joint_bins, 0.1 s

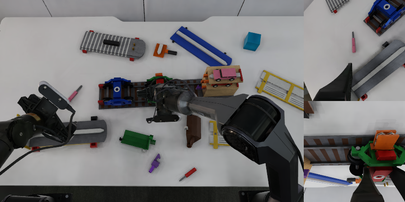R joints 46 125 -73 -54 29 -91, 376 -29 58, 51 2 -86, -4 100 0, 40. L joints -4 65 -27 -9 25 44, 253 273 176, 51 -10 -85, -58 -77 -26, 99. Camera 11 5 845, 38 0 -92, -2 -100 -1

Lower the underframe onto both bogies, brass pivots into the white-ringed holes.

128 127 128 128 128 128 103 129 141 124 134 132 142 254
